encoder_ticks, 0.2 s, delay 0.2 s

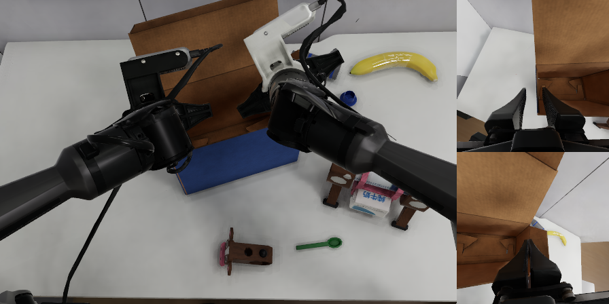R joints 47 98 -75 -49 49 45, 382 -76 253, 71 -2 -71, 34 -87 36, 0. L joints -52 91 -72 38 71 -80, 305 132 250, 51 24 -82, 31 -95 -8, 31. Camera -11 -21 851, 40 5 -92, 1 -100 -5
2584,3158,1199,1487,2603,2562,0,1459,3083,1227,2484,2853,1133,31

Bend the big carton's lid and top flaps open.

2584,3158,1199,1487,2603,2562,0,1462,3093,1276,2499,2795,1088,0
